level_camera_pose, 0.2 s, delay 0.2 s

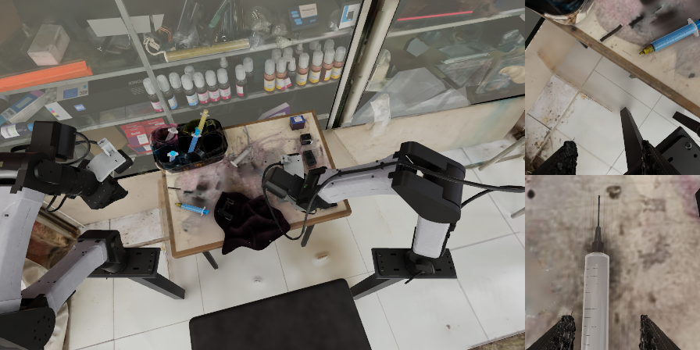R 75 820 418, -8 77 63, 99 -3 16, 40. L -354 653 318, 25 92 30, 74 2 -68, 40. Camera 837, -1 88 48, 100 1 0
R519705355492577563599497516040 L411663329525592530574502432040

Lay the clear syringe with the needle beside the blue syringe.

R517705355489577563599500517040 L405660328521593531581501441040
